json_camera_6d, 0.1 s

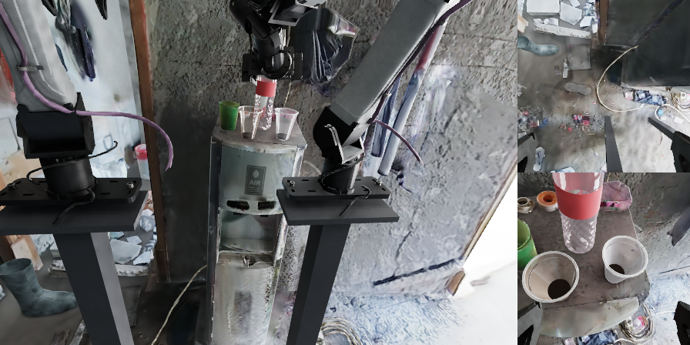R 38 -237 687, 13 19 97, 99 2 -13, 90. L -373 -336 552, -13 59 80, 98 -3 18, 90. Camera 286, 7 -89 -46
{"right": {"position": [0.038, -0.237, 0.687], "rotation": [0.041, -0.981, 0.187, 0.991, 0.017, -0.131], "gripper": 0.090}, "left": {"position": [-0.373, -0.336, 0.552], "rotation": [-0.128, -0.810, 0.573, 0.983, -0.028, 0.180], "gripper": 0.090}}

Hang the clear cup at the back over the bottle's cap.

{"right": {"position": [0.015, -0.225, 0.697], "rotation": [0.119, -0.993, 0.014, 0.978, 0.114, -0.176], "gripper": 0.090}, "left": {"position": [-0.373, -0.336, 0.552], "rotation": [-0.128, -0.810, 0.573, 0.983, -0.028, 0.180], "gripper": 0.090}}
